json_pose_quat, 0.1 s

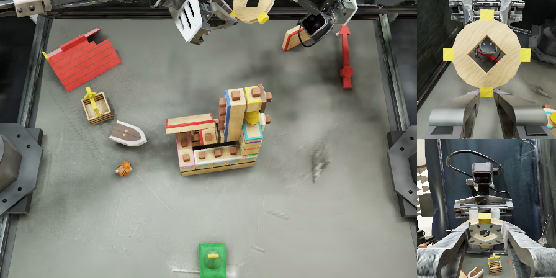R 246 -116 305, -24 92 31, 96 28 -10, 36. L 211 -21 259, 19 -81 -55, -95 -29 10, 15. Camera -267 12 839, 38 0 -92, 1 -100 0
{"right": {"position": [0.246, -0.116, 0.305], "rotation": [0.663, -0.385, -0.446, -0.462], "gripper": 0.036}, "left": {"position": [0.211, -0.021, 0.259], "rotation": [0.316, 0.721, -0.504, 0.355], "gripper": 0.015}}

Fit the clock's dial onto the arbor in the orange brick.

{"right": {"position": [0.243, -0.113, 0.313], "rotation": [0.662, -0.379, -0.449, -0.465], "gripper": 0.035}, "left": {"gripper": 0.000}}
